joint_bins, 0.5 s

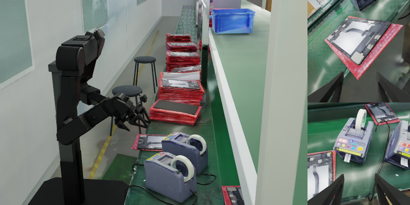R joints 3 7 -5 -128 -4 -8 73, 372 -272 201, 78 -12 -61, -16 -99 -1, 52. L joints -20 -15 -36 112 -26 -5 -26, 254 14 55, 76 -46 -47, -65 -63 -43, 55. Camera 544 -1771 857, -9 94 -34, 100 9 0

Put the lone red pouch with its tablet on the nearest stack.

126 129 129 128 129 125 129 133 120 135 112 108 56 164 143 112
